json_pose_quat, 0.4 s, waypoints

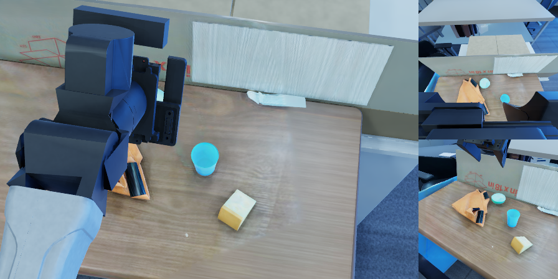R 331 1 216, 73 1 -69, -1 -100 -2, 74. Camera 43 -140 823, 40 7 -91, 17 -99 0
{"arm": {"position": [0.331, 0.001, 0.216], "rotation": [0.006, -0.918, 0.007, -0.396], "gripper": 0.074}}

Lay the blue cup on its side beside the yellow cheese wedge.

{"arm": {"position": [0.316, -0.017, 0.181], "rotation": [0.013, -0.917, -0.009, -0.399]}}
